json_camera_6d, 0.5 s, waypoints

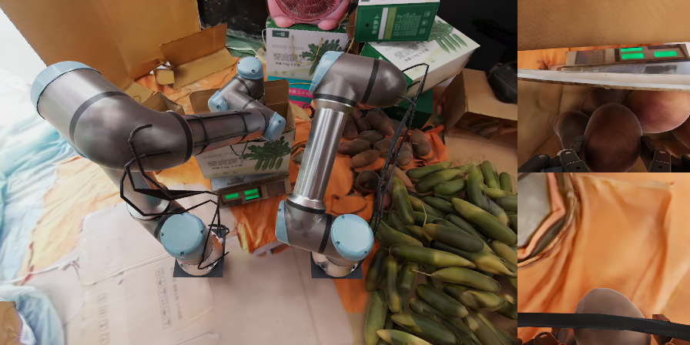R 292 -244 1377, -16 56 82, -50 -76 42, 87. L -5 -153 1048, 6 47 88, -98 18 -3, 63. Camera 1128, -2 -47 -88
{"right": {"position": [0.292, -0.244, 1.377], "rotation": [-0.854, 0.338, -0.396, -0.496, -0.759, 0.421], "gripper": 0.087}, "left": {"position": [-0.005, -0.153, 1.048], "rotation": [0.174, 0.866, -0.469, -0.983, 0.182, -0.029], "gripper": 0.063}}

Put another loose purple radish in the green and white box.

{"right": {"position": [0.292, -0.245, 1.377], "rotation": [-0.853, 0.331, -0.402, -0.494, -0.760, 0.422], "gripper": 0.088}, "left": {"position": [-0.005, -0.149, 1.055], "rotation": [0.172, 0.865, -0.472, -0.983, 0.179, -0.030], "gripper": 0.023}}
